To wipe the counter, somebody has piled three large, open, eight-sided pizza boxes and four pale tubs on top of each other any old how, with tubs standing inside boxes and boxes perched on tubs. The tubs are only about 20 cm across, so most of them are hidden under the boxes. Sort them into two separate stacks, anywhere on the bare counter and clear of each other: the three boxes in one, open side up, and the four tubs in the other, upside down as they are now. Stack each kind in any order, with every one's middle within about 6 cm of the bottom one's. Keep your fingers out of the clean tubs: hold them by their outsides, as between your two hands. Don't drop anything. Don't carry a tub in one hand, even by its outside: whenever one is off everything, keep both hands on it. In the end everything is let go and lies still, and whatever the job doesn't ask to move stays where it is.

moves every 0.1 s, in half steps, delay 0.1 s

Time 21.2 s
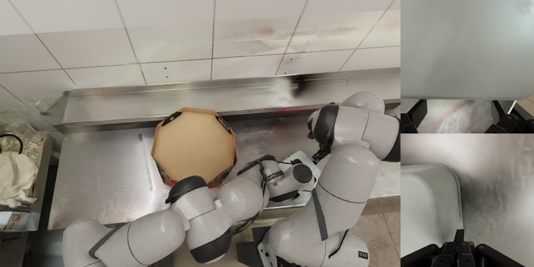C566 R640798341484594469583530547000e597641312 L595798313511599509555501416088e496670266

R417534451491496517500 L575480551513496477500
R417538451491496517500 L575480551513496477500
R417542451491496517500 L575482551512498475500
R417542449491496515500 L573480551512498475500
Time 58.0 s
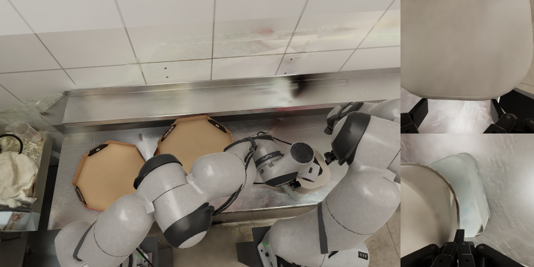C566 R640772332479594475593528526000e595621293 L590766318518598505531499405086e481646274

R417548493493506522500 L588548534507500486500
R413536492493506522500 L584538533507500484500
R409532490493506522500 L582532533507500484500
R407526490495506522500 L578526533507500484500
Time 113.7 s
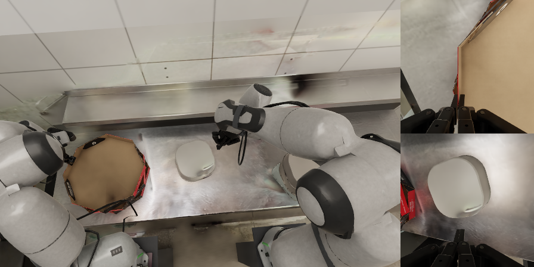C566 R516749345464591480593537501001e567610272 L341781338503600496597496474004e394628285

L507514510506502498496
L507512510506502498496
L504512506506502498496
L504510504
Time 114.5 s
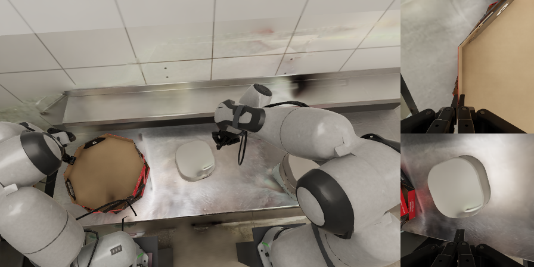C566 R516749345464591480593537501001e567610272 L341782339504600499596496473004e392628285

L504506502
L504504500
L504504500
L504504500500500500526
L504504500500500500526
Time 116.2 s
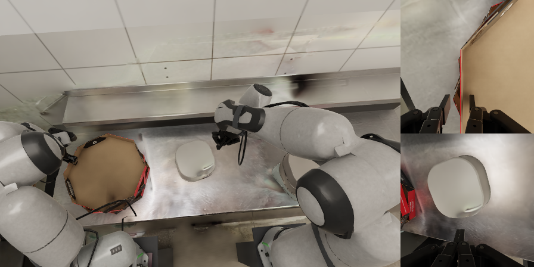C566 R516749345464591480593536501001e567610272 L341783340504600500596496473031e392629285

L506422494498500500508
R500506502 L532424496500514500500
R500512506500498502500 L562436496502526500500
R501518508 L586456497502536498505
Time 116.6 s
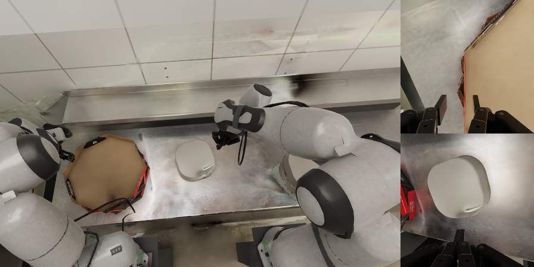C566 R516749345464591481593537501001e567610273 L341774341504600501596497471040e395624281

R501524510500494502500 L602472499504540498505
R501526512500494500500 L606482501504542498507
R501524516500494500500 L604486501506542500500
R501524518500494500500 L600488504508540499506
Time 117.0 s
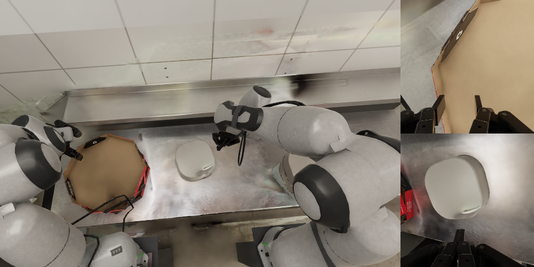C566 R516752345465591480593537502001e566611275 L355769342507600503588495453046e400619276

R501524518500492502500 L598488504508540499500
R501524518500492502500 L599488506508538499506
R503524520500492502500 L599488506510536497500
R503524520500494502500 L599490506510534497505
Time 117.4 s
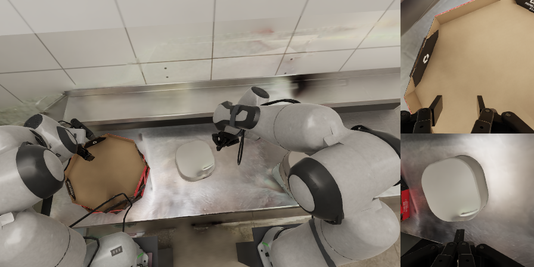C566 R516756346465591479593536505001e565612279 L369767344509599504577495436053e403616273

R503524522500494502500 L599490506510532497500
R503524522500494502500 L598492504510530497505
R503524522500494502500 L598492504510528495500
R505524522500494502500 L598492502510528495506
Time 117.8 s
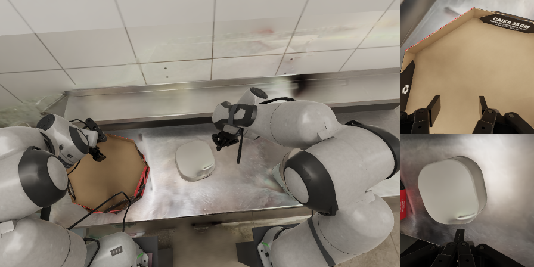C566 R516759347466591478593536507001e564614282 L383766345513599506565496424058e407614270

R505524520500494502500 L596492502510526495500
R505524520500494502500 L596492500510524497506
R505524520500492502500 L596494498508524497500
R503524520500492500500 L598494496508522495505
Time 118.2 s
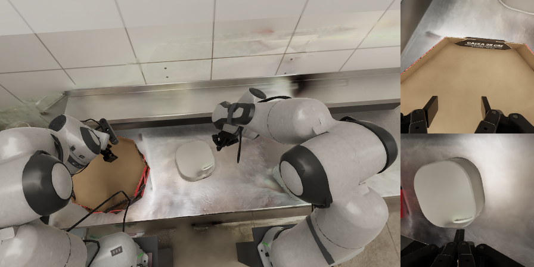C566 R517763349466591478593537510001e563616286 L397766345518598507554496416064e410613269

R503524522500492500500 L598494496508520495500
R505524522500494500500 L596496494508518495506
R507524522500492500500 L596496492508518495500
R509526519500492500500 L596498490508516495506
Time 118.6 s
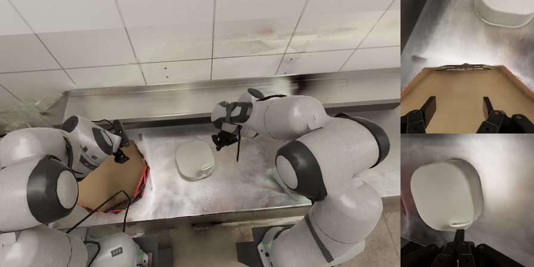C566 R517766350467591477592537512001e562618289 L412765345523597508544497410070e413612267

R509526519500492500500 L596500490508514495500
R509526519500492500500 L594502490506512498505
R509524521500492500500 L593504488506512498500
R509524521500492500500 L593506488506510496505
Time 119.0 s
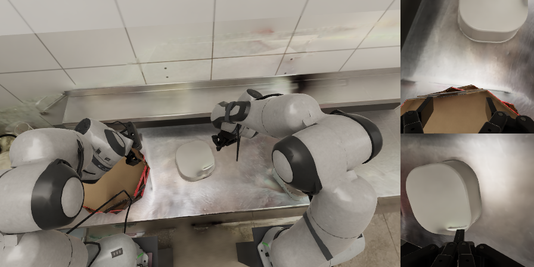C566 R517770351467591476592537514001e561620293 L426765343527596508536497407075e417612267

R509524521500492500500 L593508486506508496500
R509524519500490500500 L591514486506506496505
R509524519500490500500 L589520486506506496500
R511524519500490498500 L589530486506504496505
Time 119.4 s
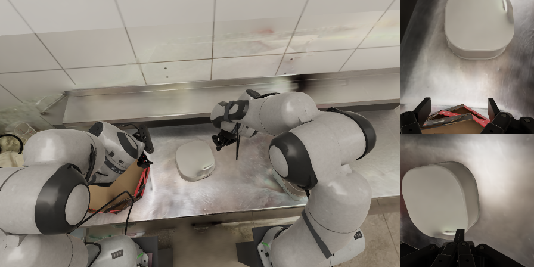C566 R517774353467591475591538516001e561623296 L440766341532594509532498405081e420612268

R511524519500492498500 L587538486504504496500
R511518517500492498500 L564536492
R511514515500492498500 L554542495
R511512515500492498500 L546544501502498498500
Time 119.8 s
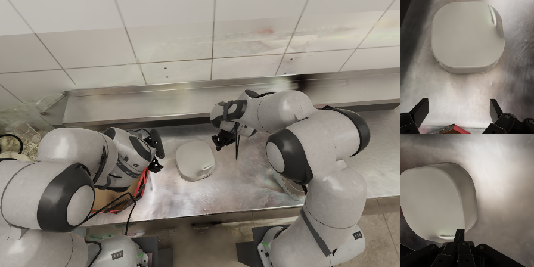C566 R517777354468591474591538518001e560625298 L451769338534593509529499404085e421613271

R511510513500494498500 L546544505
R511508513 L541538507
R511506511 L531538510
R511502511 L523536513502498498500
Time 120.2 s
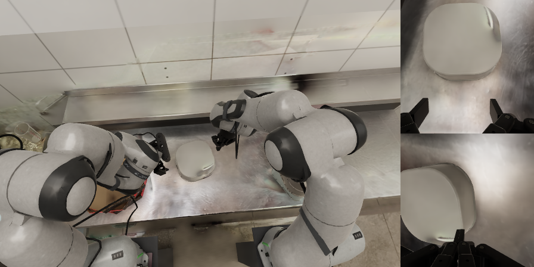C566 R517778354468591474591537519001e560626300 L456773337535593510528499404085e420616276

R511502509 L517534511
R511500509 L515534511
R508500507 L515532511
R504502504 L515530511
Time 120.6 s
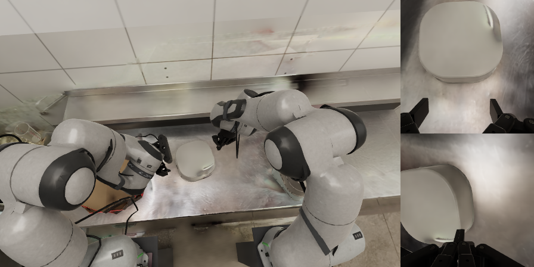C566 R518779356469591474591537520001e560627300 L458777337536593510528500404085e418619281

L515530511
L515524509
R496500496 L511518509
R496498496 L509514509
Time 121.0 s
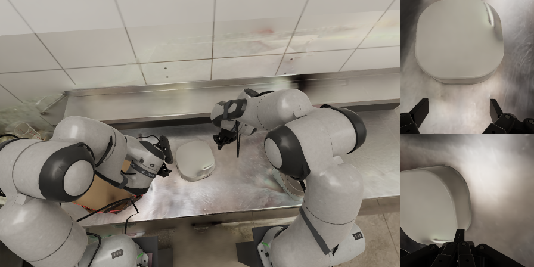C566 R519779356469592474591536521001e560627301 L459780337536593510528500404085e417621284

R496496496 L509510509
R498496496 L507508510
R498496498 L509506509
L506506508
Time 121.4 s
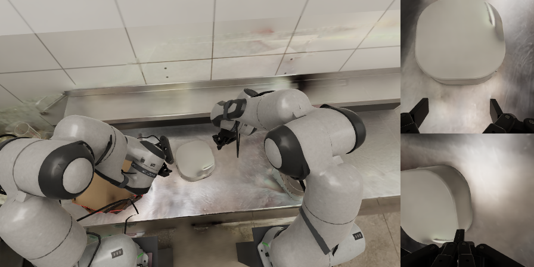C566 R519779356469591474591536521001e560627301 L459780337536593510528500404085e416622285

L504506506
L502504502
hold
hold
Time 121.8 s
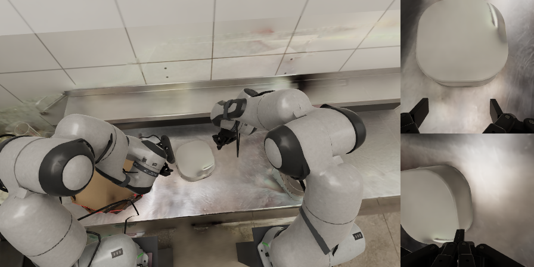C566 R519779356469591473591537521001e560627301 L460781338536593511529500404085e415624287

hold
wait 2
R500518502500498500500 L508516501500498502500
R498536504500496500500 L516534503498496506500
R498560504 L518558503497496510500
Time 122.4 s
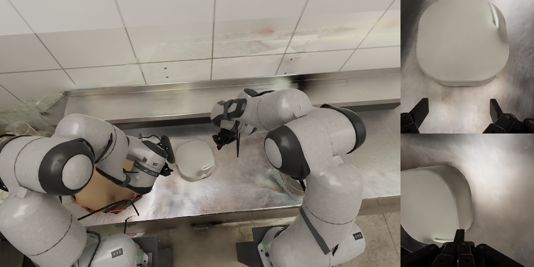C566 R519779356469591473591537521001e560628302 L460782338535593511530500405085e415625288

R498580506 L516578503495498512500e513572573
R499592510 L512590501495498512500
R499600514 L506596504495498512500
R499594514506498502500 L500594506495500512500e510588569
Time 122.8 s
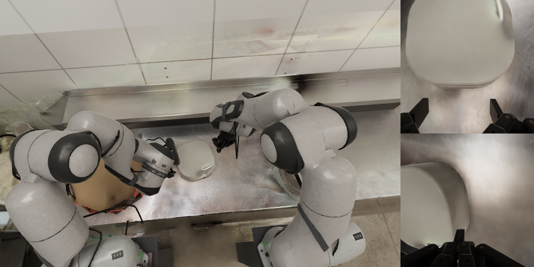C566 R519786355470591471590537521001e559632305 L462788338531595511531501405085e415631295

R497588516506498502500 L499590508495500510500
R489562513506500502500 L505566512497502508500
R481540511506500502500 L513542513500502506500
R475522510506502502500 L517522515e539514512
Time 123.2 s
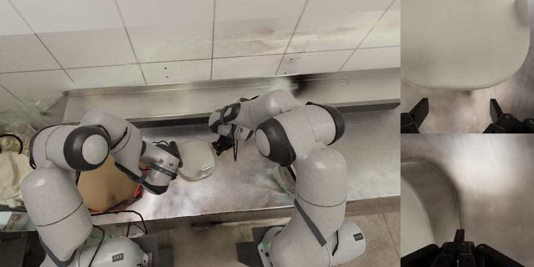C566 R519798355470591470590537522001e558639312 L463800338527596508532499405085e416642304

R472512508506502502500 L519512513e542502503
R472508504506502502500 L521506511
R472508500506504500500 L522502501e564486492
R461506490506504500500 L534496500e583478485
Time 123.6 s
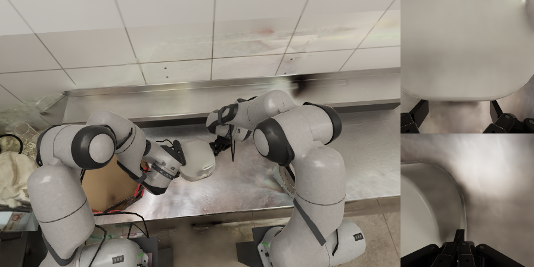C566 R516798355470590470590538524001e558641312 L466802341526596509531501405085e418644305

R447504481506504500500 L553488507e601470476
R432500472506504500500 L575480517
R417496461 L600474526502506496500e619462456
R419496459 L602474524501506490500e586472464
